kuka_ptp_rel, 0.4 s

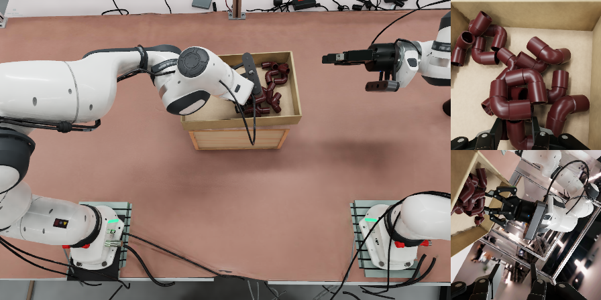R joints -1 -11 2 -144 91 91 106, 426 -244 406, 0 100 -1, -50 1 87, 40. L joints -9 12 -44 -123 17 157 12, 398 -11 247, 26 -36 -90, -95 -25 -17, 41. Camera -55 34 1047, 32 2 -95, -1 -100 -2

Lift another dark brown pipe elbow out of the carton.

R: GRIP(40.3)
L: PTP_REL {A1 0.11, A2 -0.01, A3 -0.07, A4 -0.02, A5 0.05, A6 0.03, A7 0.02}
L: GRIP(0.7)
